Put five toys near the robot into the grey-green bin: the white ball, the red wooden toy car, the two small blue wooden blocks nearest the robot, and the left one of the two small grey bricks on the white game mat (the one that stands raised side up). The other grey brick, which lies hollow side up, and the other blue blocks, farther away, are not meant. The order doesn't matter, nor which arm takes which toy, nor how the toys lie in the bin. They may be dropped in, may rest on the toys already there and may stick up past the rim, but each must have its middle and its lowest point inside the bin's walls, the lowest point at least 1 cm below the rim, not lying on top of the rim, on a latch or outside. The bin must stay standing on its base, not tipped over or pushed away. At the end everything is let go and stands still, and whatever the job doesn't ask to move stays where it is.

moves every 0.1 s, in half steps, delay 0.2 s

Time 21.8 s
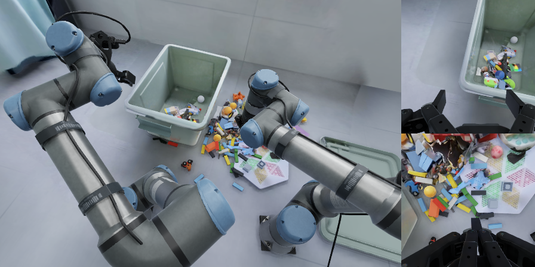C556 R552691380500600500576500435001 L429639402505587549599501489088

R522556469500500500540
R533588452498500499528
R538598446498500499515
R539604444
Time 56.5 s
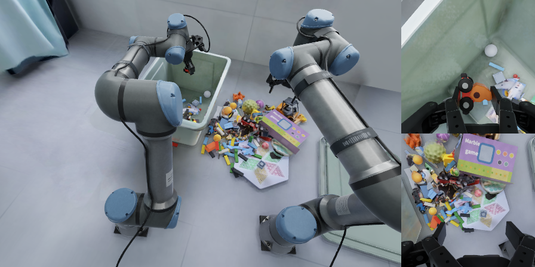C556 R583656401500600499582500443087 L491691485515596523544515411047

hold
hold
hold
L500498500500500500540
L500494500500500500540
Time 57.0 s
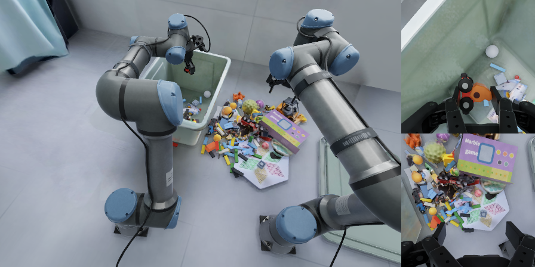C556 R583656401500600499582500443087 L491692486515596523544515411047

L500474500500500500540
L499454502500500500532
L500422500500500500520
L500406500500500500508
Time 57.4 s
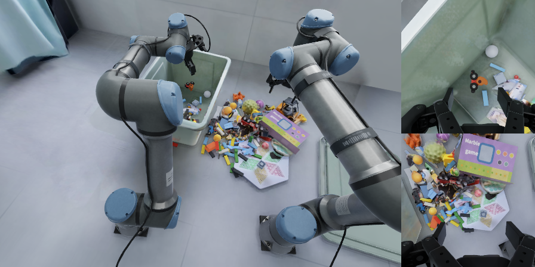C556 R583656401500600499582500443087 L491689486515596523544514411080

L500396500
L499402502
L500430500
L500454500
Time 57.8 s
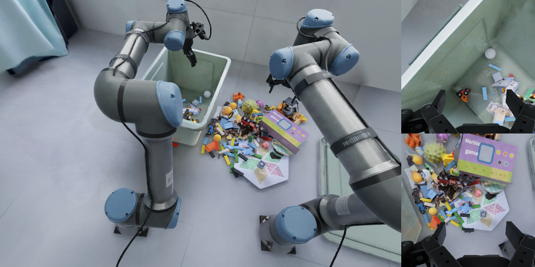C556 R583656401500600499582500443087 L491673486515596522544514411088

L498482499
L498488499
L498494499
L500494500
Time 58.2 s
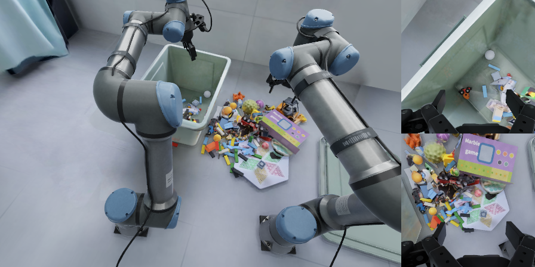C556 R583656401500600499582500443087 L491668486515596523544514411088

L500496500
hold
hold
hold
hold
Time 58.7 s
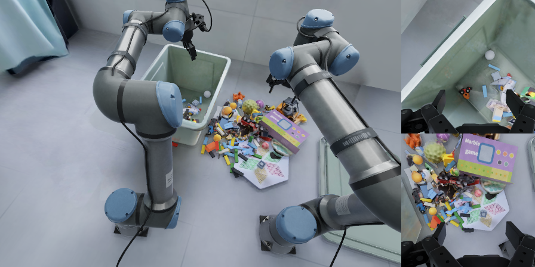C556 R583656401500600499582500443087 L491667486515596523544514411088

hold
hold
hold
hold
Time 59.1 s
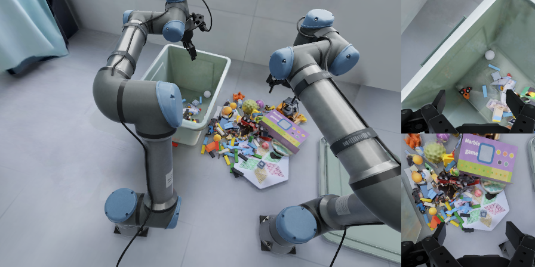C556 R583656401500600499582500443087 L491667486515596523544514411088

hold
hold
hold
hold
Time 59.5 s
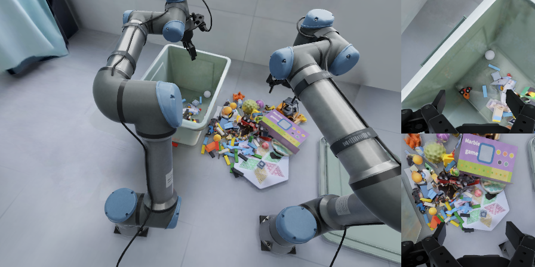C556 R583656401500600499582500443087 L491667486515596523544514411088

hold
hold
hold
hold
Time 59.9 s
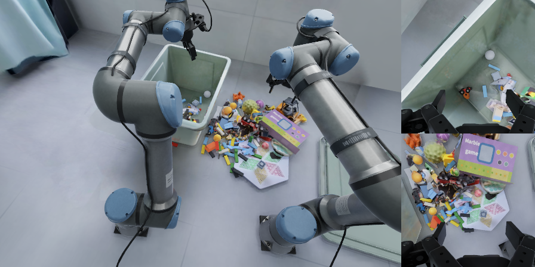C556 R583656401500600499582500443087 L491667486515596523544514411088

done
